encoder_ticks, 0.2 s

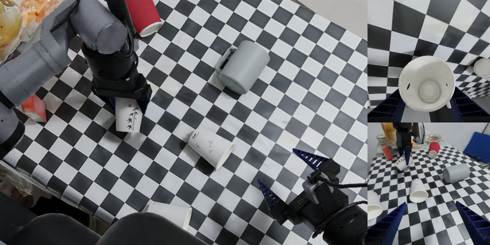R joints -7 -36 0 -108 -90 68 -154, 357 -111 164, 30 86 -41, 94 -33 -1, 96. L joints -34 44 -19 -81 69 98 51, 326 239 57, -19 -29 -94, 34 -92 21, 66. Camera 148 -10 1100, 20 12 -97, 51 -86 0
1970,1641,2050,823,1019,2826,292,96,1662,2553,1827,1128,2836,3167,2629,66

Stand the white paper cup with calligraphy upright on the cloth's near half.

1970,1641,2050,823,1019,2826,292,96,1732,2584,1845,966,2822,3128,2635,62
